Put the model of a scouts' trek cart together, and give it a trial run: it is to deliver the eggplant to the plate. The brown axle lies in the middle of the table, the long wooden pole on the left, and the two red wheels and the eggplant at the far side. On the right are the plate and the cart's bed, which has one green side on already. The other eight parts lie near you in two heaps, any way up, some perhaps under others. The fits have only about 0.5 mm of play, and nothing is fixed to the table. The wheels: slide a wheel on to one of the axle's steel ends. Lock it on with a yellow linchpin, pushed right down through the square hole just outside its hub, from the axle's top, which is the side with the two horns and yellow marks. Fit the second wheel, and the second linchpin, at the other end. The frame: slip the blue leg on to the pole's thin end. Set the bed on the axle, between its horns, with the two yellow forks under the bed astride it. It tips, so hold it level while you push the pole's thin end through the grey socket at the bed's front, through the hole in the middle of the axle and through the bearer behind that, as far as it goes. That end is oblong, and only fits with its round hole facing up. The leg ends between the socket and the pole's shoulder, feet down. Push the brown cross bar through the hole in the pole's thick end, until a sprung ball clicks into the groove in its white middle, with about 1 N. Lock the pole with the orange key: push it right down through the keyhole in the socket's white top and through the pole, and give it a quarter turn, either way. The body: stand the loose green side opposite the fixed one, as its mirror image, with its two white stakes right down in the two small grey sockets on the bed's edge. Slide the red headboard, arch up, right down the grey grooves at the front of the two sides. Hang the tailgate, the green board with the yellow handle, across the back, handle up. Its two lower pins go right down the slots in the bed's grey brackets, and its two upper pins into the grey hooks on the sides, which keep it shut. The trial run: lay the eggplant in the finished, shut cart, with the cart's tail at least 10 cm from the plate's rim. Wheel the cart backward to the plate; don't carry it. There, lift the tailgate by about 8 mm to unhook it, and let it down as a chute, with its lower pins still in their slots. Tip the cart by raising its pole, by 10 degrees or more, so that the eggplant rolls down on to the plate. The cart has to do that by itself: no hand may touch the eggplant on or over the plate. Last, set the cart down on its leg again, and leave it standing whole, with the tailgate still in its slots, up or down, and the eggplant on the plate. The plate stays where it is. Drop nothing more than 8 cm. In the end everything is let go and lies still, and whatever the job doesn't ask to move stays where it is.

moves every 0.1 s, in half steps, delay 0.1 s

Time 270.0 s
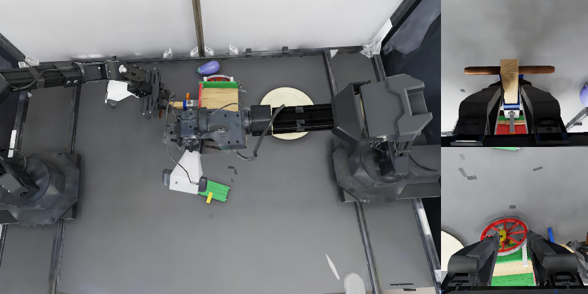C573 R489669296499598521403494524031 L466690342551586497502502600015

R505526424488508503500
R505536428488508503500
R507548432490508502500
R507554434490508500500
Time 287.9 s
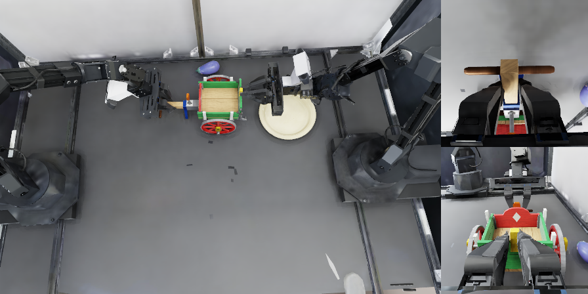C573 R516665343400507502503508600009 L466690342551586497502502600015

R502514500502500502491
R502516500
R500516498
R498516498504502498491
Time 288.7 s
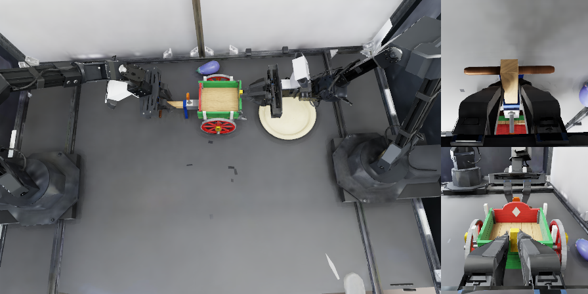C573 R516668343400507503503505600009 L466690342551586497502502600015

R498510496
R498508496
R498508498
R498508498
R498506498
R500506498
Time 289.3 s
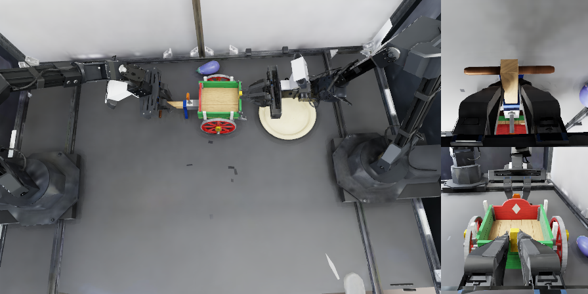C573 R516669343400508503503505600009 L466690342551586497502502600015

hold
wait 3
R500500498500500500516
R500500498500500500516
R500502496500500500513
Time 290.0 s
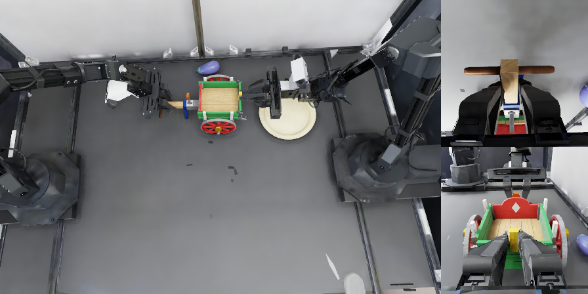C573 R516670343400508503504505600017 L466690342551586497502502600015

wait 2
R500500496
R500500496
R524474495
R548450494
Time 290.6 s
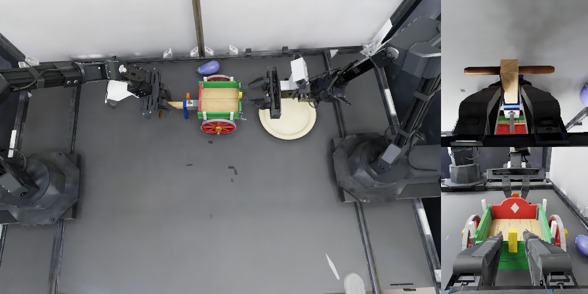C573 R516669342400508503504505600024 L466690342551586497502502600015

R520432501
R479428511
R470454507
R480472503
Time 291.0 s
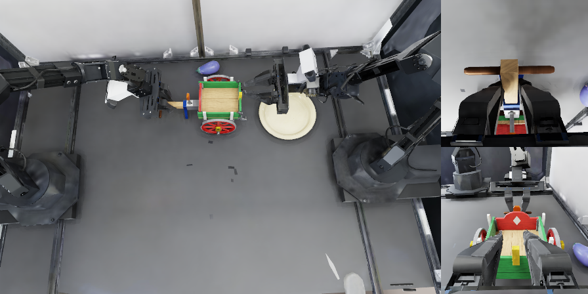C573 R518660342400509503504506600024 L466690342551586497502502600015

R494486508
R496490510
R496490510
R496490508
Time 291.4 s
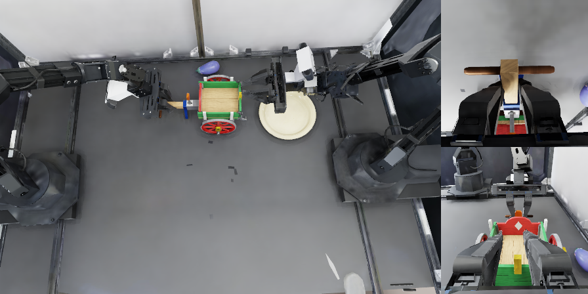C573 R516658342400509503503505600024 L466690342551586497502502600015

R498492506
R500494504
hold
hold
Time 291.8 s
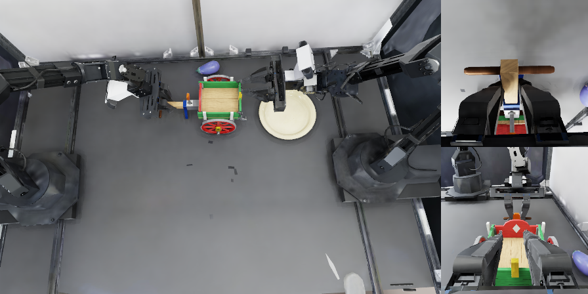C573 R516657342400508503504505600024 L466690342551586497502502600015

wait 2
L496484508502500502490
L489470514506502504490
L471478511504502504490
L456488510502502502490
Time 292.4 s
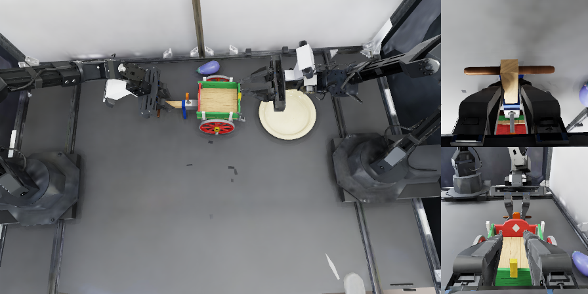C573 R516657342400508503504505600024 L465689342549587497503502600015

L444496510
L442498509500502500490
L444498510
L446498508
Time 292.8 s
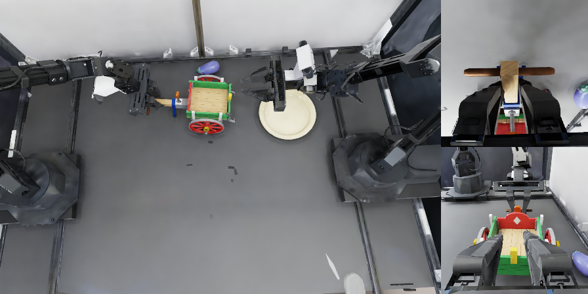C573 R516657342400508503504505600024 L456688343548588497506501600015

L448498506
L454500506
L460502506
L468502503
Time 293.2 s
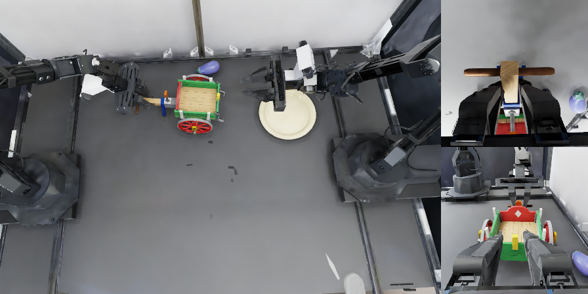C573 R516657342400508503504505600024 L449688344548587496506501600015

L474504503498498500490
L476506503
L476506501
L474506501498498502490
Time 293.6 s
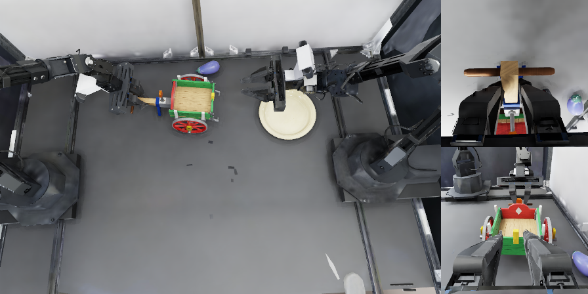C573 R516657342400508503504505600024 L445688344549587496506501600015

L474508501
L480510499
L486508499
L490506500
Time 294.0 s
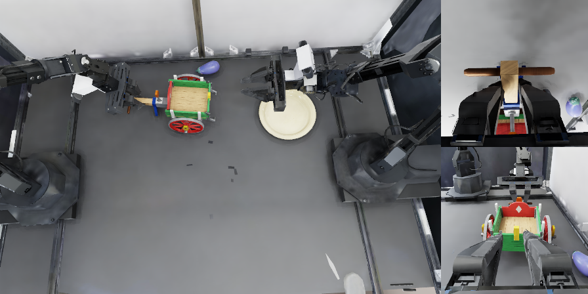C573 R516657342400508503504505600024 L443688344549587496506501600015

L490506502
L492506500
L492506500
L492506500
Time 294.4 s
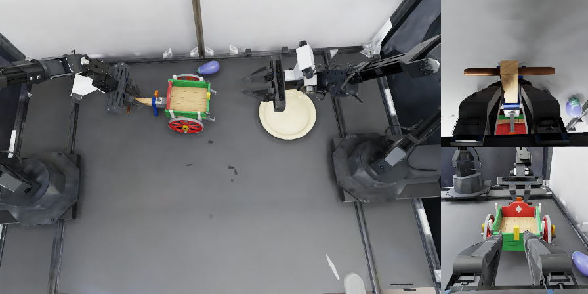C573 R516657342400508503504505600024 L442688344548587496506501600015

L494504502
L496504500
hold
hold
